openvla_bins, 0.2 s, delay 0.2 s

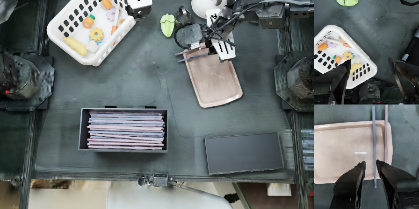R 163 -172 799, -16 22 96, -24 -95 18, 16. L -54 -243 623, 3 20 98, 26 94 -20, 61. Camera 838, -3 -21 -98

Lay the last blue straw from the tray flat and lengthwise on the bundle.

131 126 132 128 128 127 69 128 128 128 128 128 128 253
